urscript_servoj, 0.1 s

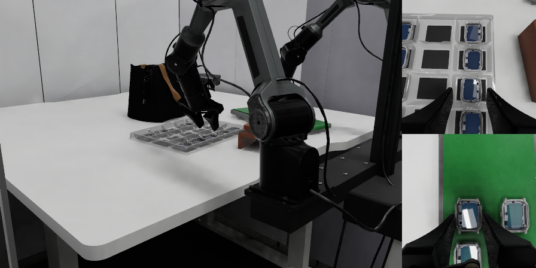R joints 24 112 -60 -39 27 70, 396 -198 43, 42 -10 -90, -24 -97 0, 37. L joints -15 120 -77 -40 44 95, 392 93 49, 8 -50 -86, -99 -13 -1, 45. Camera -343 810 302, 70 -66 -27, -68 -73 0
servoj([0.4195, 1.9514, -1.0537, -0.6887, 0.4682, 1.2214]) # right
rq_move(161) # right
servoj([-0.2584, 2.0986, -1.3448, -0.7046, 0.7630, 1.6661]) # left
rq_move(139) # left

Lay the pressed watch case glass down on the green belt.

rq_move(170) # right
